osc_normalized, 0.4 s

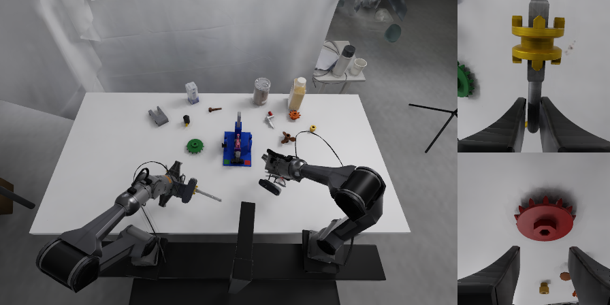R 270 -192 80, 38 -32 -87, 63 77 -1, 42. L 205 201 99, 43 -19 -88, -80 36 -47, 10. Camera -173 38 927, 52 -2 -85, -1 -100 2

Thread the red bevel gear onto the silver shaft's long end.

[0.060, -0.050, -0.159, 0.015, 0.009, 0.010, 0.21, 0.000, 0.000, 0.000, 0.000, 0.000, 0.000, 1.00]
